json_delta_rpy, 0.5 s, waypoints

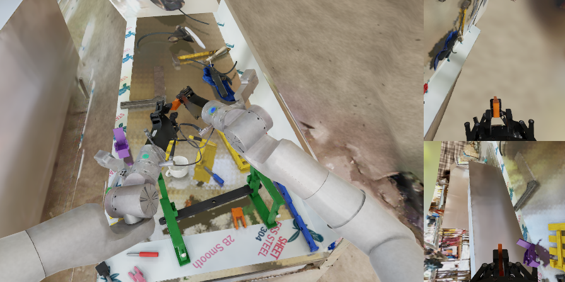R 690 65 256, 84 46 -29, -12 -36 -93, 5. L 641 98 253, 95 -31 0, 12 36 93, 23. Camera 121 71 694, 68 -10 -73, -15 -99 0

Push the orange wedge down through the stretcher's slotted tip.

{"right": {"rotation": {"roll": 0.0, "pitch": 0.1, "yaw": 0.0}, "grip": 0.00}, "left": {"position": {"x": 12.8, "y": -4.7, "z": -2.0}, "rotation": {"roll": 0.1, "pitch": 0.4, "yaw": -0.1}}}
